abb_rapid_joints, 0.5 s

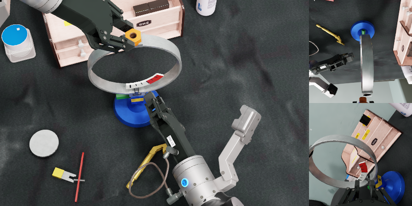R joints 10 21 -59 -92 78 -42 -20, 471 7 108, 96 24 -11, 3 -51 -86, 22. L joints -104 28 114 -62 114 -7 66, 511 43 264, -7 -65 -75, 99 -10 0, 26. Camera 95 78 860, 44 -8 -89, -19 -98 0
T_ROB_R: MoveAbsJ [9.9,20.9,-58.9,-92.0,77.9,-42.3,-20.0], vmax, fine, tool0;
T_ROB_R: g_MoveTo 21.6;
T_ROB_L: MoveAbsJ [-103.7,27.9,114.3,-62.4,113.8,-6.9,66.0], vmax, fine, tool0;
T_ROB_L: g_MoveTo 26.4;

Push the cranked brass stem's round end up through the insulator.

T_ROB_R: MoveAbsJ [13.8,32.7,-62.3,-94.7,76.7,-29.5,-12.6], vmax, fine, tool0;
T_ROB_R: g_MoveTo 20.9;
T_ROB_L: g_MoveTo 0.0;
